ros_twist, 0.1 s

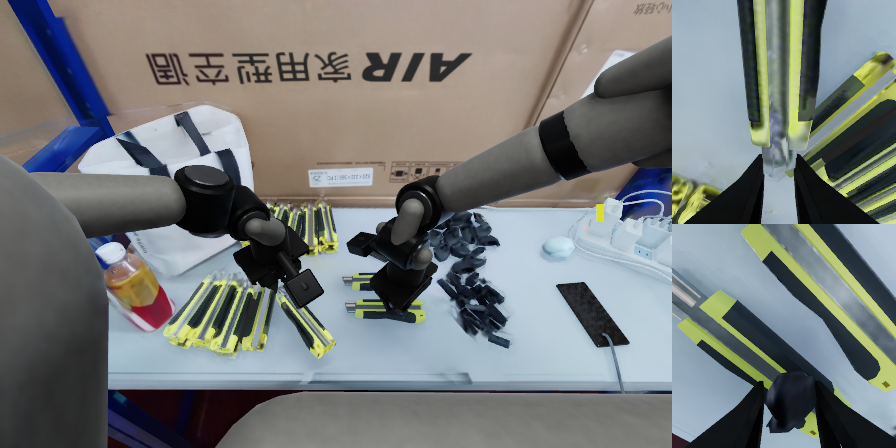R 379 -53 29, 0 0 -100, 72 -70 0, 32. L 393 155 64, 0 0 -100, -62 78 0, 18. Base. Camera 66 60 550, 70 -1 -72, 0 -100 1

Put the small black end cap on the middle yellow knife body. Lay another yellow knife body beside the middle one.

right_twist: {linear: {x: 0.000, y: 0.006, z: 0.014}, angular: {x: 0.04, y: 0.02, z: 0.01}}
right_gripper: {position: 0.000}
left_twist: {linear: {x: 0.000, y: 0.000, z: 0.000}, angular: {x: 0.02, y: 0.01, z: 0.01}}
left_gripper: {position: 0.000}
cmd_vel: {linear: {x: 0.000, y: 0.000}, angular: {z: 0.00}}
